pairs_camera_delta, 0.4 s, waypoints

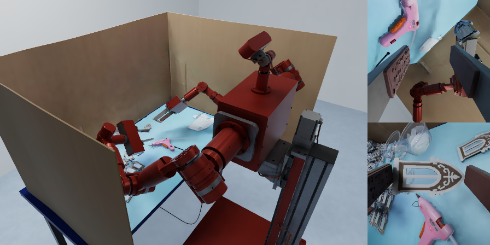R -138 -20 1462, -79 59 16, 26 9 96, 79. L -178 64 1325, 55 -6 84, -39 -90 19, 45. Camera 924, 0 -83 -56

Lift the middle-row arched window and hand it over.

R: position x=+3 y=-9 z=+54 rotation rx=+12.2 ry=+13.1 rz=-3.4 grip=-11 | L: position x=-13 y=+41 z=-8 rotation rx=-10.9 ry=-3.3 rz=+23.5 grip=-1
